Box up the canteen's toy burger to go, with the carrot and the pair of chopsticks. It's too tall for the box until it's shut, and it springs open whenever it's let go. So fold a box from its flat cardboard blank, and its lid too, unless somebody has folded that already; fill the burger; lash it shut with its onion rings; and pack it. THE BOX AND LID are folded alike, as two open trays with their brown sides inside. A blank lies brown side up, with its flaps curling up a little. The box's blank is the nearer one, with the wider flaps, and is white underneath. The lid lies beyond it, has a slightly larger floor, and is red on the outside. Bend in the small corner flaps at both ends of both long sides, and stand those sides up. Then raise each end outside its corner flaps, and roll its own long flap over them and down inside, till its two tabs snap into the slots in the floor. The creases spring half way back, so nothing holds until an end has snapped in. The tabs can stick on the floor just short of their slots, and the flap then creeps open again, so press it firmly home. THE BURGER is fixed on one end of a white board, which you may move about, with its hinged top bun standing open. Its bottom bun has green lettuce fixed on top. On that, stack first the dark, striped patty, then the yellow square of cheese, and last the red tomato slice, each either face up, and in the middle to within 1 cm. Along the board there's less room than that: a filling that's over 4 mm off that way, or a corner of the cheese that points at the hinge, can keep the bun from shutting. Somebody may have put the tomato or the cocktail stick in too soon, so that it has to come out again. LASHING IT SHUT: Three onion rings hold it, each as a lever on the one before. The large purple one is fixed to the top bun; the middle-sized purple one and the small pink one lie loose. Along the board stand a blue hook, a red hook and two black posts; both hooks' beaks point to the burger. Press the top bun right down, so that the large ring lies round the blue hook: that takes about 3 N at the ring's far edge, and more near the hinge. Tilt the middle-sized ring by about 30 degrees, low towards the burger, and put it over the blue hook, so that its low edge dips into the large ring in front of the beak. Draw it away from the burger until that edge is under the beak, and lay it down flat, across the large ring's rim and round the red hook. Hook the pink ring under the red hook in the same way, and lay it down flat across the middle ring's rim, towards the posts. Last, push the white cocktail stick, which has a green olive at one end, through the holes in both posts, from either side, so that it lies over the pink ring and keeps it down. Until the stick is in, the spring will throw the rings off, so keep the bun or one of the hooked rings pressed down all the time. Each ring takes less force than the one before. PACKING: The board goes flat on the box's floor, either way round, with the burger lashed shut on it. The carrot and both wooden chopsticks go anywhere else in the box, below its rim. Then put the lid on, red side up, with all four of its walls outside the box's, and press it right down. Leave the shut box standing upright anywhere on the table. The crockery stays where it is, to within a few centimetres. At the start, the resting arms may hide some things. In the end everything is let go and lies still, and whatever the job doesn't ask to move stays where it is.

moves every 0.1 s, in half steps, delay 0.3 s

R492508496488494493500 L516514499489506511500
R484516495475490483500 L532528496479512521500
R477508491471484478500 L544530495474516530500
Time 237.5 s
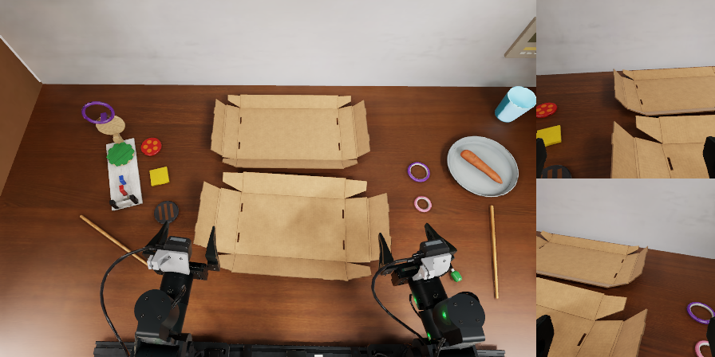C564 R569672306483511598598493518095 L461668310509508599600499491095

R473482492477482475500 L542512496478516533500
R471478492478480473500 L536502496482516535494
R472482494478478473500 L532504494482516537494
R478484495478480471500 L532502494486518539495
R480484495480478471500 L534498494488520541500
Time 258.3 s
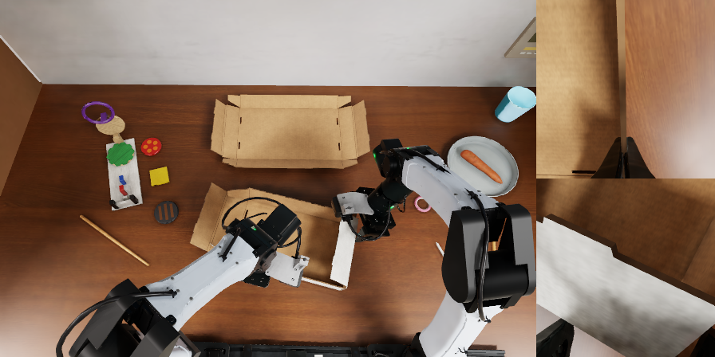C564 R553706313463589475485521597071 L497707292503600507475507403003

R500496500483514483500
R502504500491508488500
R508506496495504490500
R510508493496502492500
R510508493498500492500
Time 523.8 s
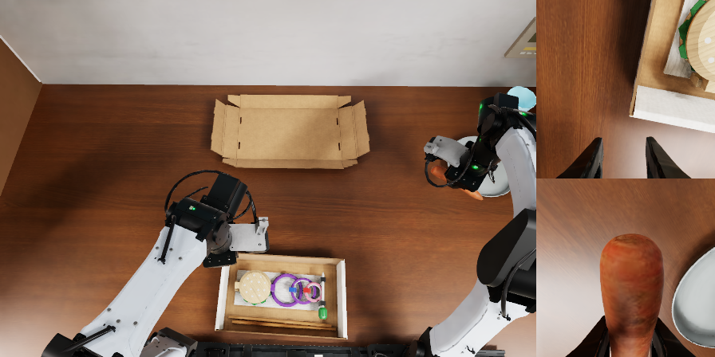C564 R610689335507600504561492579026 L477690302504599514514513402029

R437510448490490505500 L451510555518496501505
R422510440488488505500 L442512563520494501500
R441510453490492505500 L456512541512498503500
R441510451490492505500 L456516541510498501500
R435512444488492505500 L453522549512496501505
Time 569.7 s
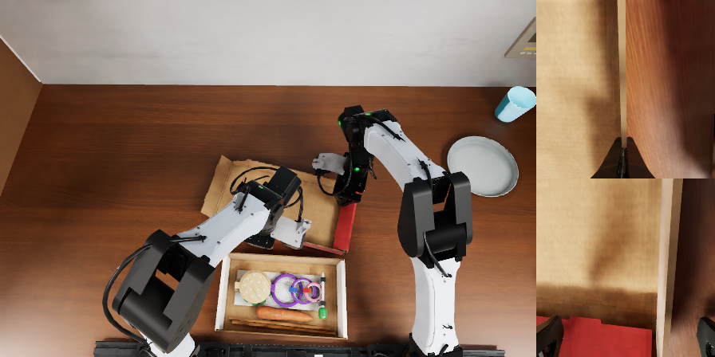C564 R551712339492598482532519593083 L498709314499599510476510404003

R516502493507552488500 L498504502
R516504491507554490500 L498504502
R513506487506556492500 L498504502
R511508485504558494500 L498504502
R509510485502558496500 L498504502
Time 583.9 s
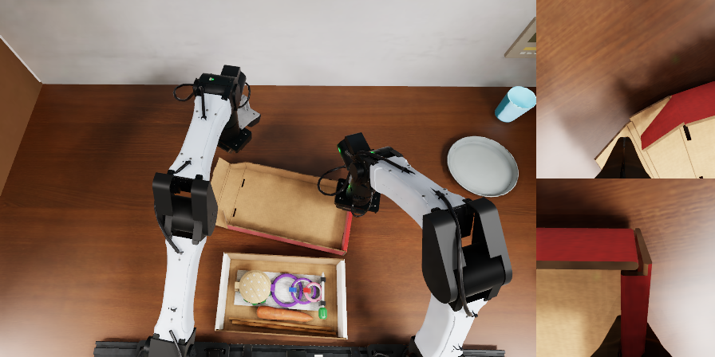C564 R552713329501600500597499476009 L477702368498600505584505446000

L521496441500448498500
L505446444499462486500
L484424437494476472500
L469434446490488461500
L451454457487492455500
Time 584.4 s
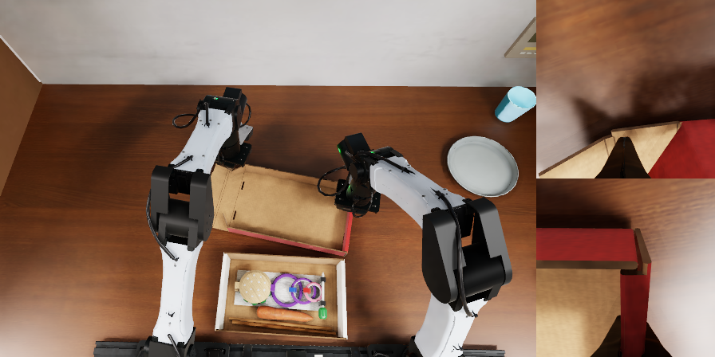C564 R553713328501600499597499477009 L476711359497600499596502474000

L448484467487498451500
L454500467485504445500
L458500470487508441500
L459500480488508439500
L472514496493510446500
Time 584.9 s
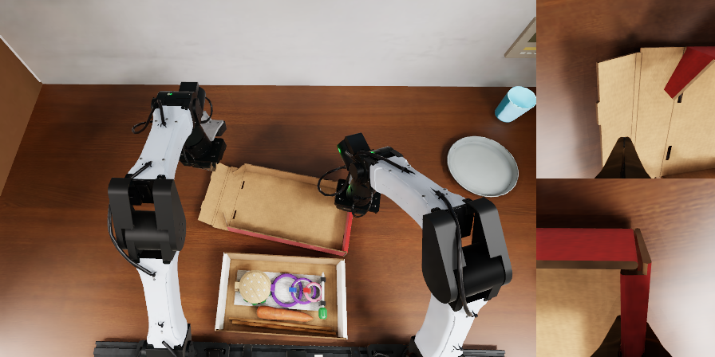C564 R553713328501600499597499476009 L465700353519598496597480484000

L488536501495510454500
L514566499496510468500
L530586498499508478500
L538594492495504486500
L539598478489502489500
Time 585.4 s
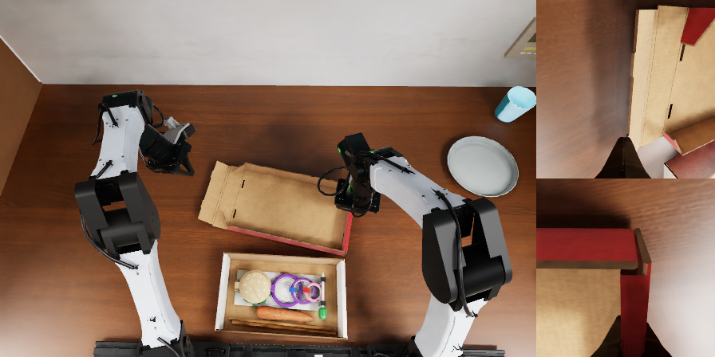C564 R553713328501600499597499476009 L454698349548587490586451485000

L547576475487502489500
L559556473485502491500
L563536476487502491500
L563526476487500491500
L561500478489498489514
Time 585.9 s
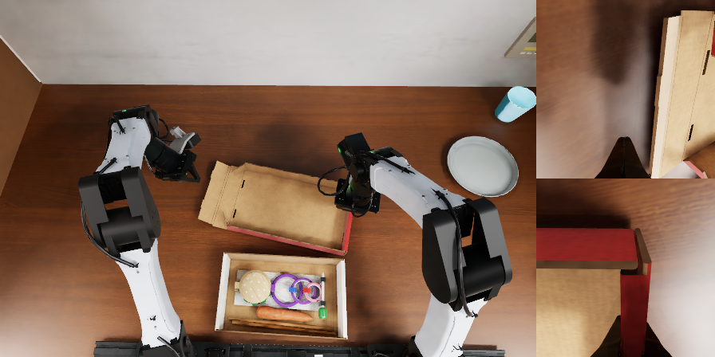C564 R553713328501600500597499476009 L457709349550586492584450482000

L561476480491496484505
L561464484493496482511
L563460484495498480510
L559472485495498482526
L555486485493498486519
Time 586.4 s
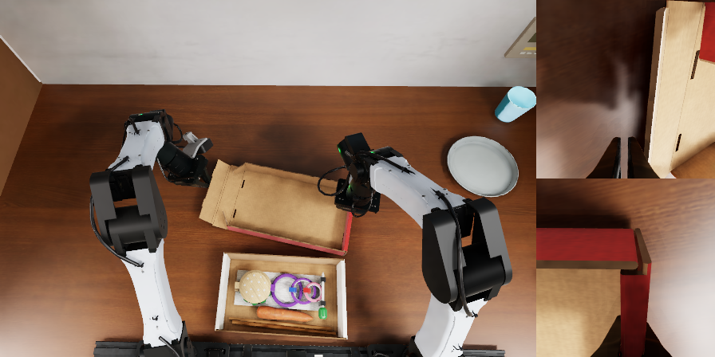C564 R553713328501600500597499476009 L465710347552585488583447483008

L551492483493498488509
L543496484493498490500
L537496486493500490500
L533496488495500490500
L533496490496500492500
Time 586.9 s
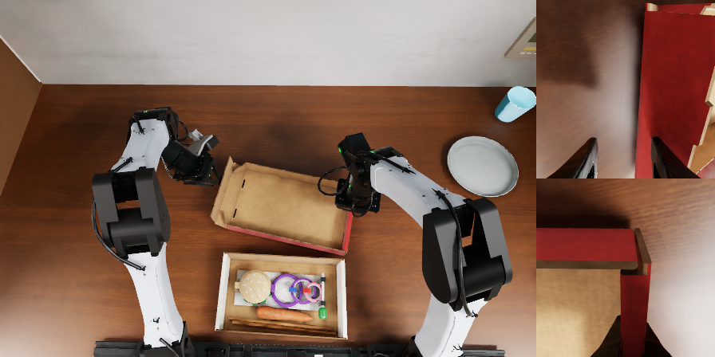C564 R553713328501600500597499476009 L469706346555583488581444484033

L533496490496500492500
L533496490495500490500
L529496488498500492500
L518498493498500494500
L508500498
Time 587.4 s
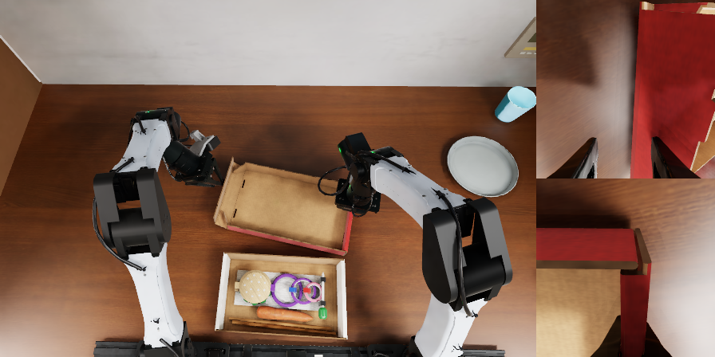C564 R553713328501600500597499476009 L471706345556582487581443484033

hold
hold
L498504500
L498504500
L498504500
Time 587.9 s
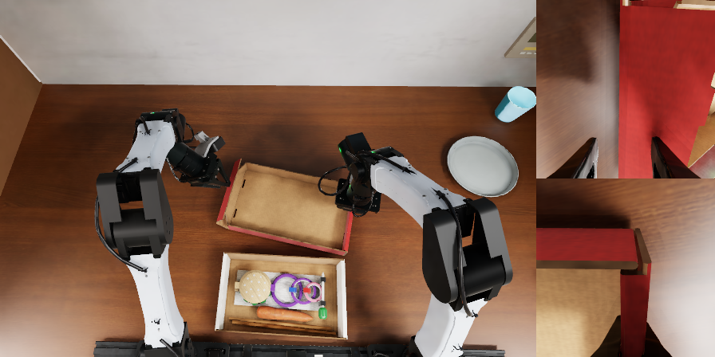C564 R553713328501600500597499476009 L474705344558580487579440485033

hold
hold
L498504500
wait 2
L520504495
L540502492
L537502488
L529496490500498504500
L518496493502498508500
L514498493503498512500
L512500493503498516500
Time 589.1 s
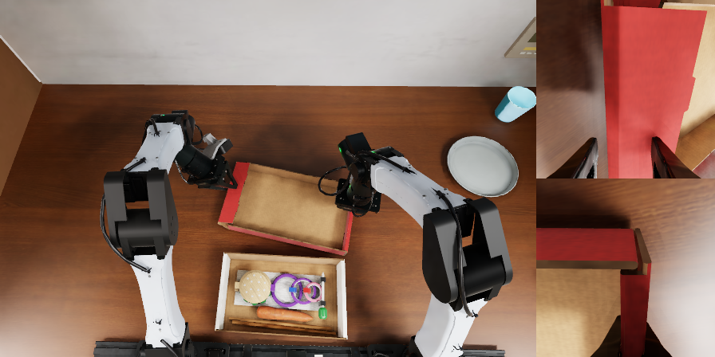C564 R553713329501600500597499476009 L479707343558580485578440484033

L508504494505498524500
L506508494506498532500
L502510492506498538500
L498512492506498542500
L494514492506496542496
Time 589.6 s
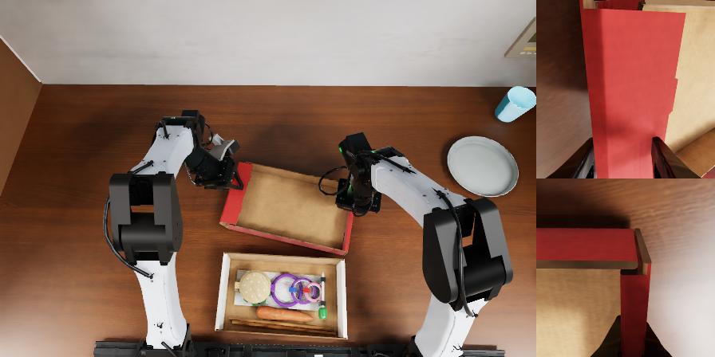C564 R553713329501600500597499475009 L482708343552585488583447483034

L492518494504496542500
L488520495504496542494
L486524495504496542495
L482526495507496546488
L478530495507496550489
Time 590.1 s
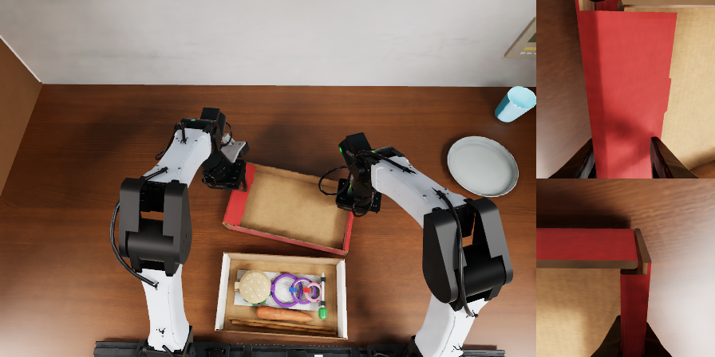C564 R553713329501600500597499475009 L484709343531595493592468479032

L478522495506496540494
L478518493504496534494
L476514495504496528495
L478510495503496522500
L480510495501496516500
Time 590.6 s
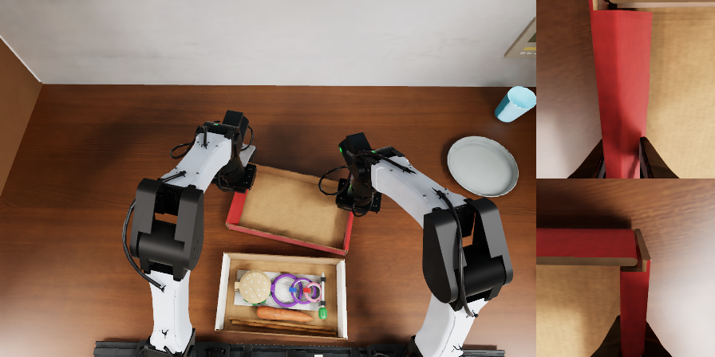C564 R553713329501600500597499475009 L483712343508600498597492478018

L480508495501496512500
L480508495499496510500
L482508495499498510500
L482506495500498508500
L484504497500498508500
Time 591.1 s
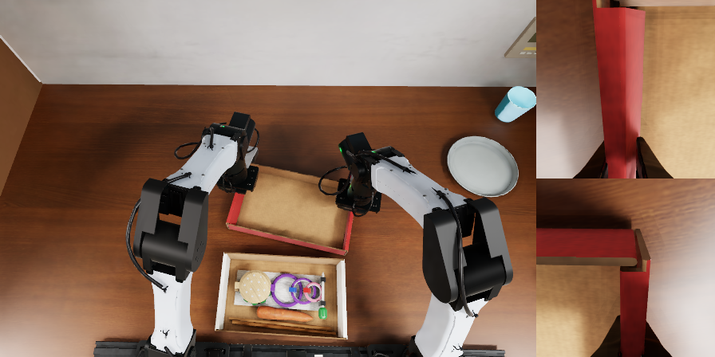C564 R553713329501600500597499475009 L482713343502600500598498478015

L486500501500498506500
L488496505
L490496505
L492496504
L494496504
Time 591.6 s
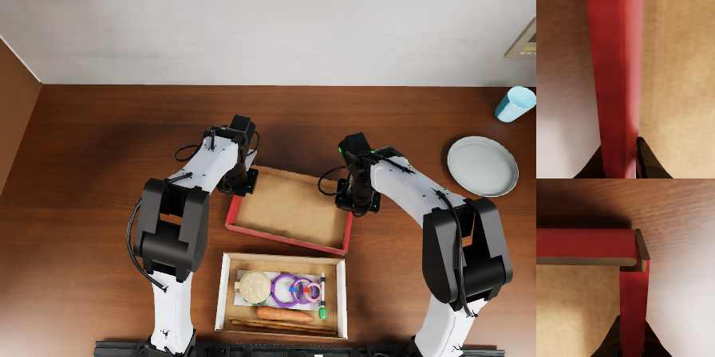C564 R553713329500600500597499476009 L481714342499600499598500479015

L494496504
L494496506
L494496506
L496496506
L496496506
L496496506
R504500502 L496496506
L498496506
L498496506
L498496504
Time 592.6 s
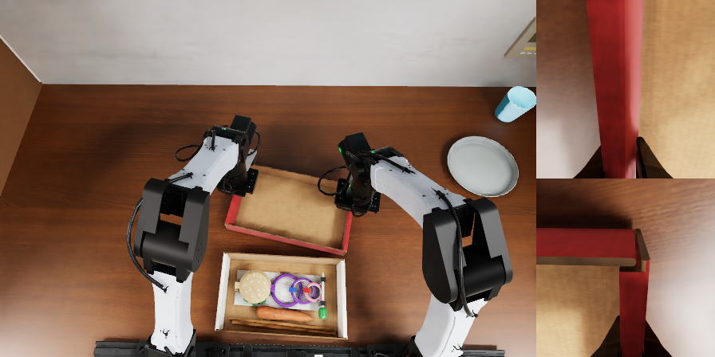C564 R552713328500600499597500475009 L481714342498600499598502479015

L498498504
R504500502
L498498502500500500494
L498498502500500500494
L500500502500500500492
L500502500500500498493
L502502500500498498495
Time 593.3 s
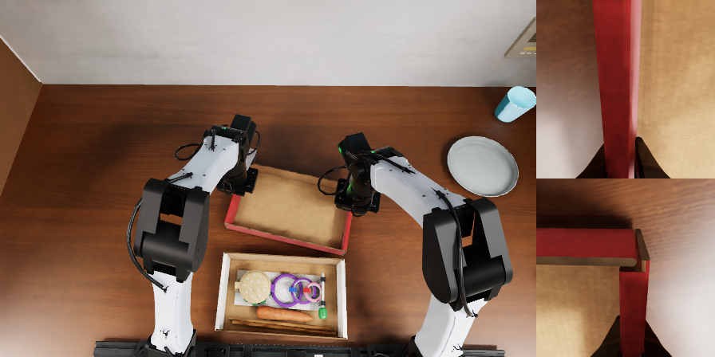C564 R552713328499600499597500475009 L481713342497600499598502478013

L502502498500498498495
L502502498500498498495
L502502498500498498504
hold
hold
hold
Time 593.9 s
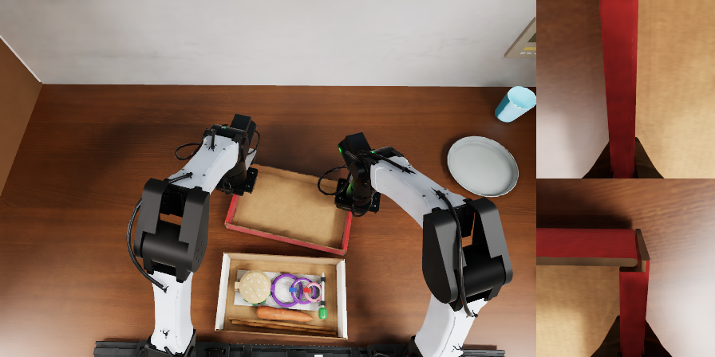C564 R552713329500600500597500475009 L480713342497600499598503478009

hold
hold
L500502496
hold
hold
